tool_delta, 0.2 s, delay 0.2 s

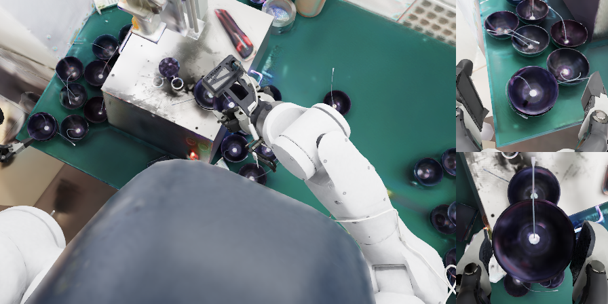R 6 695 241, -49 71 51, 72 0 69, 79. L -522 853 229, 62 31 72, 76 0 -65, 96. Camera 978, 0 98 19, 100 0 0

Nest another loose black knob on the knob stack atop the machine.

R525498544502499502459 L500500500500500500501
